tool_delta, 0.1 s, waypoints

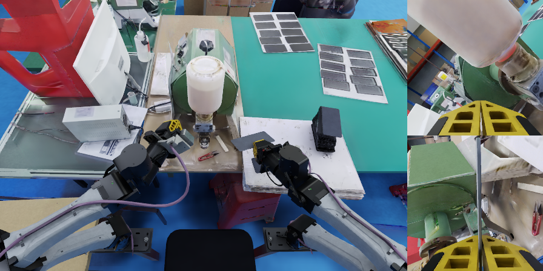R 202 651 393, -37 35 86, 4 93 -36, 2. L -69 506 372, 41 -3 91, 64 72 -26, 0. Camera 868, 2 84 55, 100 -2 0

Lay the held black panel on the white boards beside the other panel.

R529501522490506499498 L502480516497498482500
